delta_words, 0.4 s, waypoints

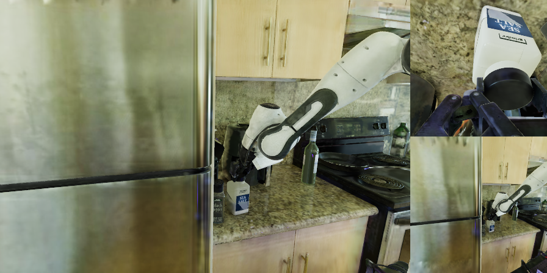R 147 357 829, -21 93 31, -82 0 -58, 56. Camera 513, 0 21 98, 100 0 0

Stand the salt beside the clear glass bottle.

R up 15 away 2 tipaway 0 close 41
